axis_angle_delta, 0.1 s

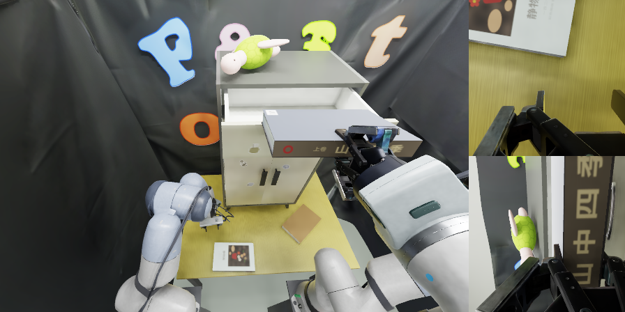R 186 -152 1078, 97 -5 -25, -25 1 -97, 38. L 393 176 127, -32 -4 -95, -13 99 0, 74. Camera -55 67 1309, 68 -4 -73, -6 -100 1

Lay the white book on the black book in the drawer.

right position: 3.6 1.5 4.7; rotation: 0.12 0.46 0.88 3.3; gripper: 0.0
left position: -1.5 -2.3 -0.1; rotation: 0.06 -0.64 -0.77 4.9; gripper: 7.4
